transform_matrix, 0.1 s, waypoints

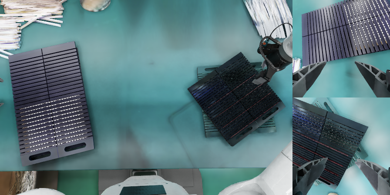R 407 -456 81, -11 11 -99, 80 -57 -16, 79. L 354 538 85, 14 -35 -93, -99 -1 -14, 79. Camera 162 -6 859, 20 -1 -98, -2 -100 0
right matrix: 0.583 0.805 -0.114 0.407 0.812 -0.573 0.109 -0.456 0.023 -0.156 -0.988 0.081; gripper: 0.079
left matrix: -0.041 -0.990 0.138 0.354 -0.938 -0.009 -0.347 0.538 0.345 -0.143 -0.928 0.085; gripper: 0.079

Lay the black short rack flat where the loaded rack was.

right matrix: 0.597 0.790 -0.139 0.392 0.802 -0.589 0.101 -0.477 -0.002 -0.172 -0.985 0.081
left matrix: -0.038 -0.990 0.135 0.354 -0.938 -0.011 -0.346 0.539 0.344 -0.140 -0.929 0.085
